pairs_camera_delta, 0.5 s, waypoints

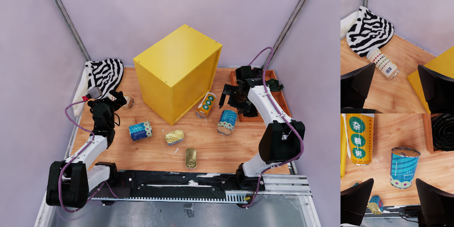R 301 -27 930, 1 17 99, 95 30 -6, 89. L -284 -83 914, -20 -80 56, 89 -39 -25, 89. Camera 939, -2 -51 -86

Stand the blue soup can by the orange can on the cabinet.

R: position x=+7 y=+42 z=+15 rotation rx=-11.7 ry=+5.6 rz=+4.0
